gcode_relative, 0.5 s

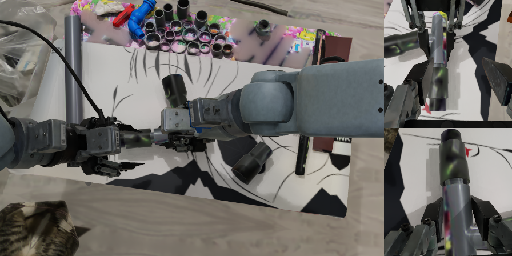R 513 19 36, 23 55 -80, 97 -14 18, 33. L 475 69 112, 3 -71 -71, -97 13 -18, 54. Camera 171 41 1043, 32 -7 -94, -22 -97 0

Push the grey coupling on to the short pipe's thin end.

T1 G91 G1 X0.0 Y0.1 Z-9.3 A0.0 B0.0 C0.0 S0.0
T2 G91 G1 X0.9 Y0.0 Z1.2 A0.0 B0.0 C0.0 S54.7
